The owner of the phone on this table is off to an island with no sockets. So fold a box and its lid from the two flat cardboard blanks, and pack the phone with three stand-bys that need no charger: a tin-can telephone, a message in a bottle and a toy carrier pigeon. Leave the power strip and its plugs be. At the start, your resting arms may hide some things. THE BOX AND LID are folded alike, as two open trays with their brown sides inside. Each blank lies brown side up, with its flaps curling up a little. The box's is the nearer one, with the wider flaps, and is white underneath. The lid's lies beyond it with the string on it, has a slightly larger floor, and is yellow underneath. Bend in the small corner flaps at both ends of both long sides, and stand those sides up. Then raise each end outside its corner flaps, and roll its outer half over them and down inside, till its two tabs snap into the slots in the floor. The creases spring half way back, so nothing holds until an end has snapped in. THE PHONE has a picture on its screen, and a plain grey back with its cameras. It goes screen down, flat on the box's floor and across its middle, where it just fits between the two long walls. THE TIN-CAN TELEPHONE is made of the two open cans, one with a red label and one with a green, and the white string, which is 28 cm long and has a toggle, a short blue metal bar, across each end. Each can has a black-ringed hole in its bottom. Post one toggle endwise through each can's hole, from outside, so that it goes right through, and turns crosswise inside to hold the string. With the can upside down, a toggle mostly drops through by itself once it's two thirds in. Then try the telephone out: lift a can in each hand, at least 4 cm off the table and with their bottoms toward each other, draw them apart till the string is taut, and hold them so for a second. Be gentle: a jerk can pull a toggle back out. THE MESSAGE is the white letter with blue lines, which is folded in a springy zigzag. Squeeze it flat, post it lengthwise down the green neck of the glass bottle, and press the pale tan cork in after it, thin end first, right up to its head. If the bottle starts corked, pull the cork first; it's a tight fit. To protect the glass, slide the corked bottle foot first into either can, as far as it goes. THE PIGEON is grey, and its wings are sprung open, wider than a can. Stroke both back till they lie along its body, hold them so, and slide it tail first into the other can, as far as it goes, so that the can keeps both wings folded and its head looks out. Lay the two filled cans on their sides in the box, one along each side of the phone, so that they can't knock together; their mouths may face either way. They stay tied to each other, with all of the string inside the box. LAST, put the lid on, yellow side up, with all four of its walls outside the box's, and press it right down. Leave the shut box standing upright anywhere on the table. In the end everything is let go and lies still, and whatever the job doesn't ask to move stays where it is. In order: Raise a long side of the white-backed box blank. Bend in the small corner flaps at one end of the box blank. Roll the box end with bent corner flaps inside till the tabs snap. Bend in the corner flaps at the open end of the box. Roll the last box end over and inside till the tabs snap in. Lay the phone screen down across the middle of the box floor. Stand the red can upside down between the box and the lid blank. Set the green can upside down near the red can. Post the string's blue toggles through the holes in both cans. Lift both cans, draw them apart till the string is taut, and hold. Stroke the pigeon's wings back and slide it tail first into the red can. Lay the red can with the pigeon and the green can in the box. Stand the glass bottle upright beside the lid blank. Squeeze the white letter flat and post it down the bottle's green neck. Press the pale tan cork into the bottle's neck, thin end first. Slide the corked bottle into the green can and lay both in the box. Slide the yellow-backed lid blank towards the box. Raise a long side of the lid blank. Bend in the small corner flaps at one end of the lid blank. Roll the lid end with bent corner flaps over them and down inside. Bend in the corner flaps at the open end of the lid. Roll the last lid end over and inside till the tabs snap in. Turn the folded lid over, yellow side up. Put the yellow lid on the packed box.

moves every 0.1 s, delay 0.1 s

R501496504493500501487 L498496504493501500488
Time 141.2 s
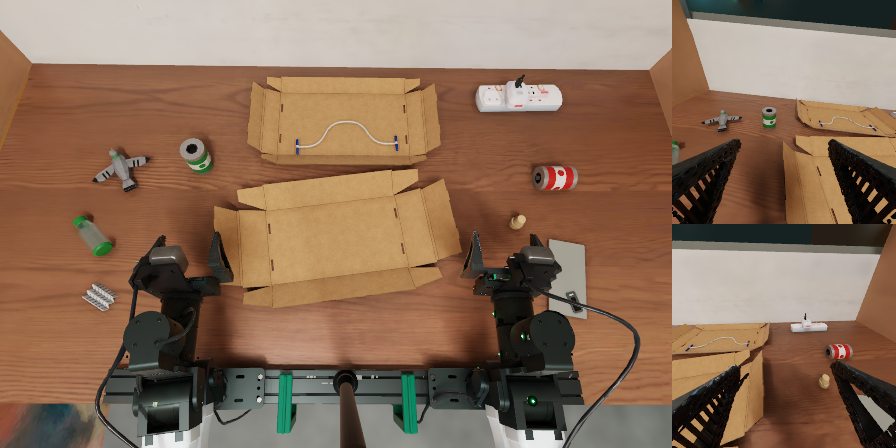C572 R572654298506511599600493495096 L438654297494512599599492507095

R502493508485500501487 L496493507486502500488
R501485511481499502482 L494483510482502501482
R501474512483499502488 L496469511484504503488
R500472513484498502483 L496467513485505504482
R499473514484498503488 L495468514486505504487
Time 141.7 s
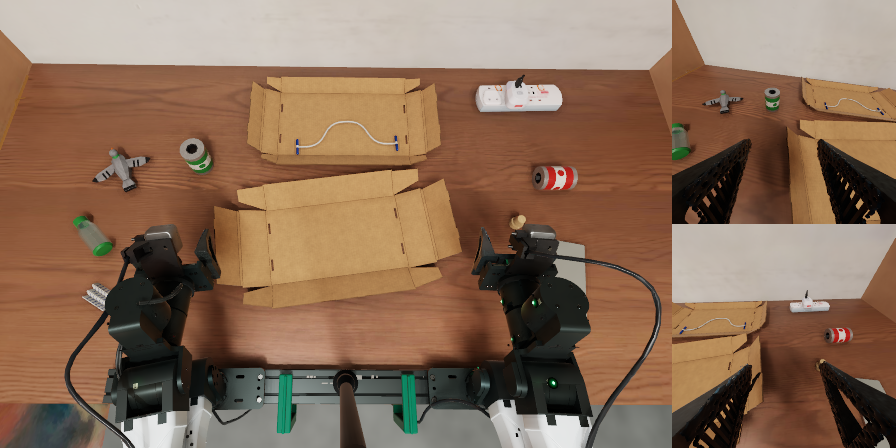C572 R573654301506541591600493496066 L436655300495542591599492509066

R499472514485498503482 L495468514486505504482
R499471514486498502487 L494467514487505504488
R500471515486498502482 L493467515487505504482
R500473516485498502488 L492468515486505504487
R500474516485498502482 L492469516486505504482
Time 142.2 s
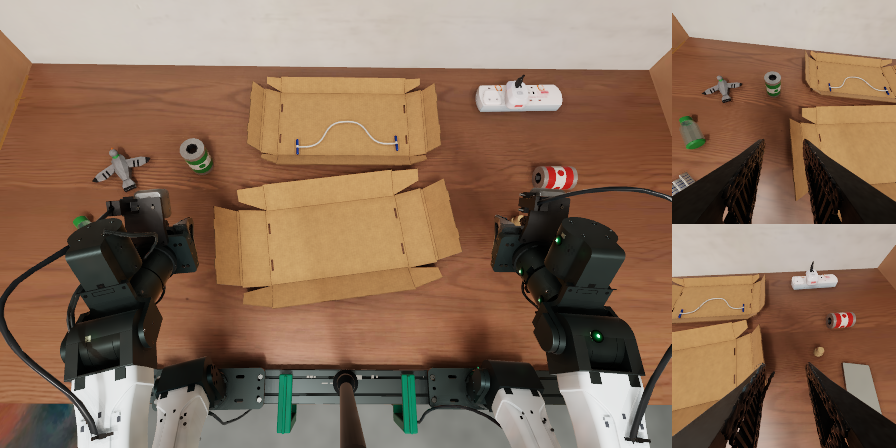C572 R574649304504565576600496498039 L434650302498566576600494507040

R500474517485497502487 L491469517486505504487
R501475517485497502482 L489471517486504504482
R501475517485497502488 L488471517487503505488
R500475517485497502482 L487472517487503505482
R500476518485498502487 L486474517486503505487
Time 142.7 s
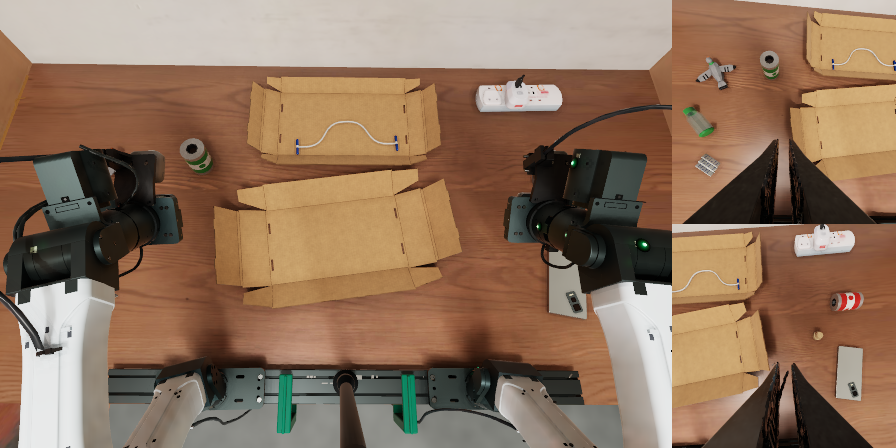C572 R574643308501588548600499500001 L433643306503587549600495503002

R500482515492498501500 L489479515492503505500
R500486512 L491484513499502505500
R500490506503498501500 L494488507503502505500
R500491505503498501500 L495489506503501504500
R500492505503499501500 L496489505503501503500
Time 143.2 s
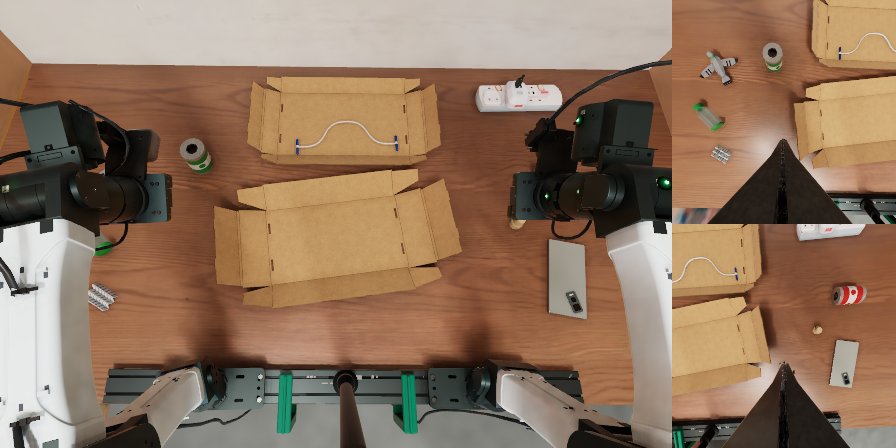C572 R574641311500592539600500501000 L431641308502592540600497502000

R499492505503499501500 L497489506503501503500
R499492505503499501500 L497489506503501503500
R499492505503499501500 L497489506503501503500
R499492505503499501500 L497489506503501502500
R499492505503499501500 L497489506503501502500
R500492504 L497489506503501502500
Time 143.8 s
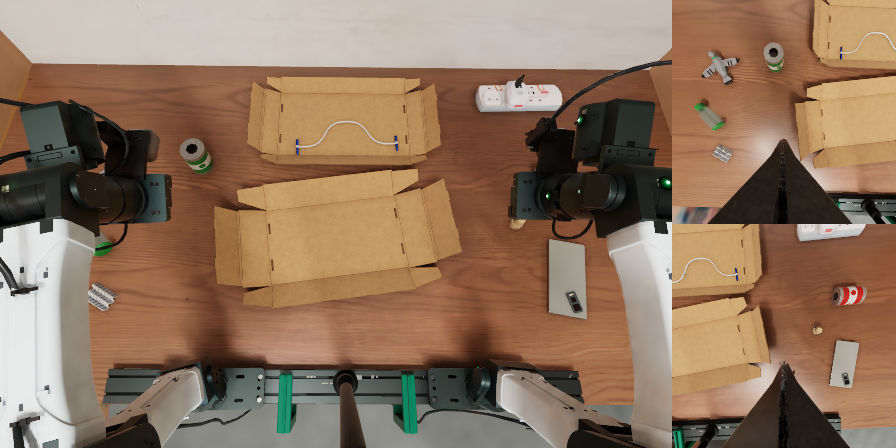C572 R574640311500592540600500501000 L430641308501592540600498503000

R500495503 L497490506503501502500
R500497502 L497490506503501502500
R500499501 L497490506503501502500
R500499501 L497490506503501502500
L497490506503502502500
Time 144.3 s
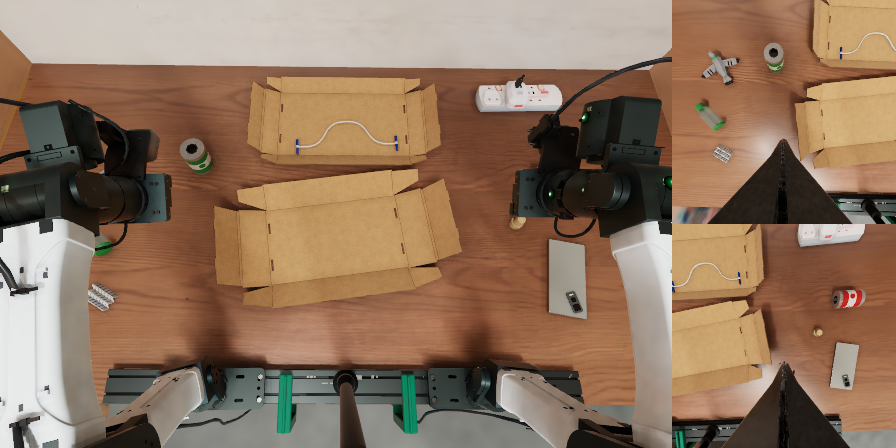C572 R574639311499591541600501501000 L430640309501591541600498502000

L498492504502501502500
R500499501 L498496502
L499497502
L499497502
L499497502
L499497502
L499497502
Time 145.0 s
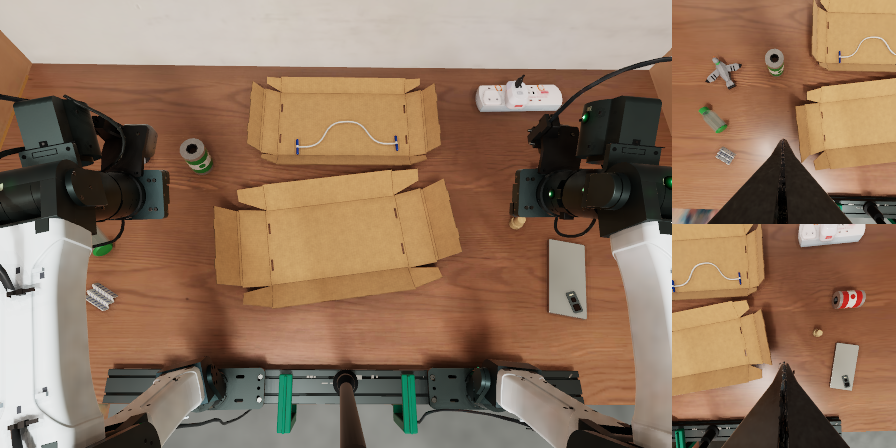C572 R574639312499591541600501502000 L430639310500591542600499502000

L499498501
hold
hold
R494506506499499500500 L508508506499508502514
R487514512498498500500 L516517510498515504509
R483521515496498500500 L523525514496521506514
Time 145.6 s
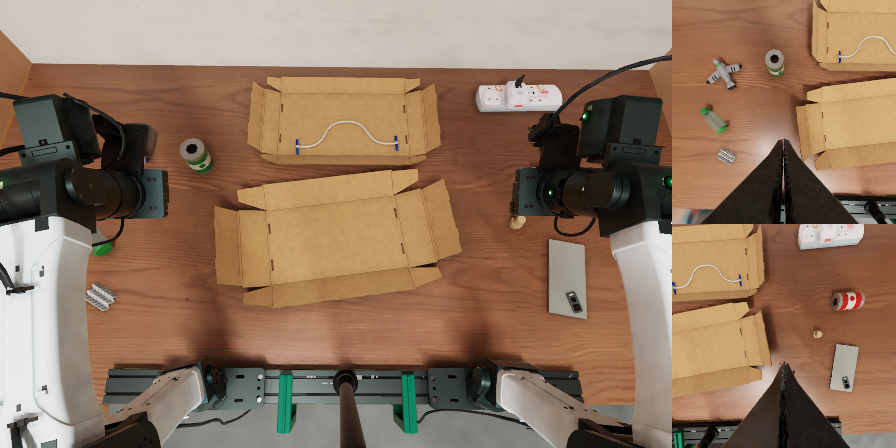C572 R573639314498590543600500503000 L431639311501590543600501497011

R480527513494498499500 L526532513494523506507
R482529512493500499500 L526536511492524507513
R483530511492501499500 L525536510493524507509
R485532510492501498500 L526536510493525507514
R485531510493501498500 L526536510493525507510
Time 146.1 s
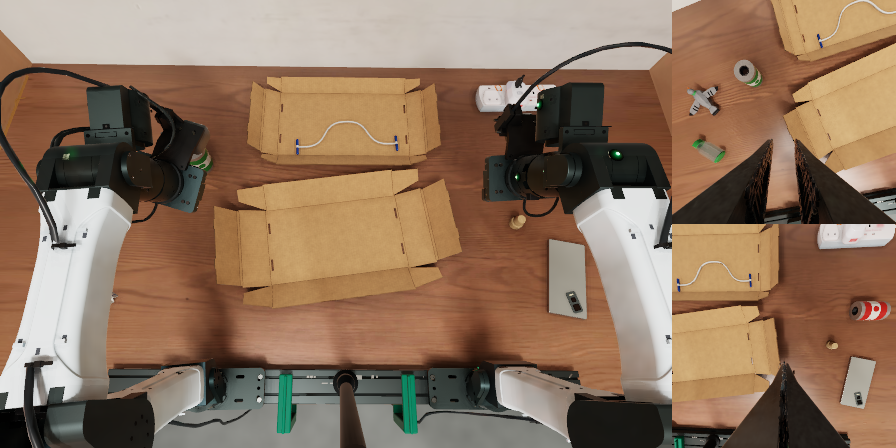C572 R566647321495592539600502508000 L441648318506593537595506469028

R485530510494501497500 L526536510493525507513
R485531510493501497500 L525536509493525507509
R485531510493501497500 L525535509493525507513
R485530511493501497500 L525534509494525507509
R485526512494501497500 L526532512495525507512
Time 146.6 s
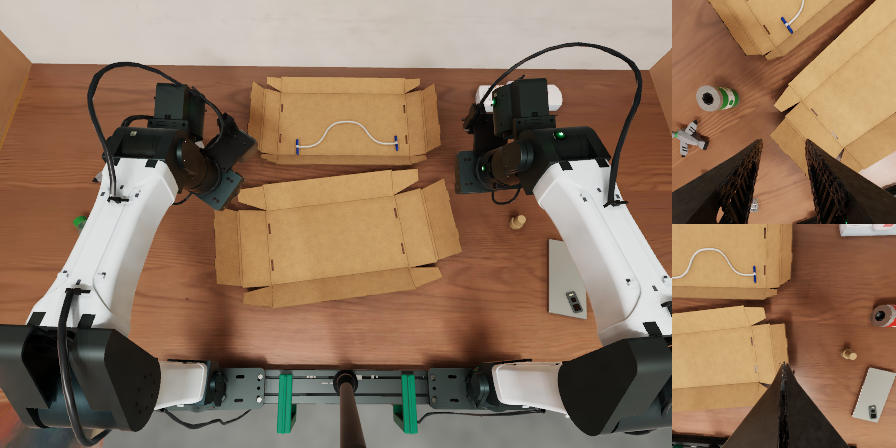C572 R558658327494595532599502510000 L453662323509596525578509438051

R484524514495501497500 L526528514496525506508
R484523515496501497500 L526526516497525506510
R484523515496500497500 L527524517498526506507
R484523515496500497500 L527524517498526506507
R484524515496500497500 L527525517497526506500
